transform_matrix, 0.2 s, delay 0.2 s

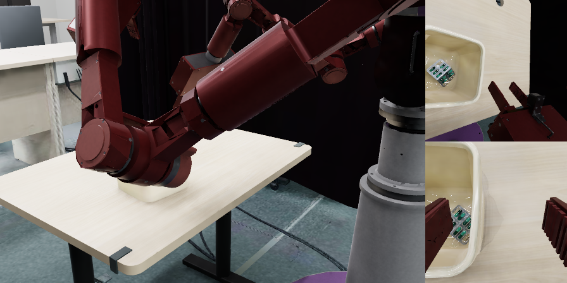R 519 53 208, 59 -9 -81, -11 -99 3, 59. L 563 215 357, 37 -62 -69, 0 -74 67, 92. Camera -155 843 481, 56 -75 -34, -80 -60 0
right matrix: 0.804 -0.105 0.585 0.519 -0.066 -0.994 -0.088 0.053 0.591 0.033 -0.806 0.208; gripper: 0.059
left matrix: 0.928 0.003 0.373 0.563 0.253 -0.741 -0.623 0.215 0.274 0.672 -0.688 0.357; gripper: 0.092

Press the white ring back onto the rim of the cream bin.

right matrix: 0.805 -0.107 0.584 0.496 -0.068 -0.994 -0.088 0.008 0.589 0.031 -0.807 0.240
left matrix: 0.929 -0.005 0.369 0.562 0.244 -0.742 -0.624 0.211 0.277 0.670 -0.689 0.356
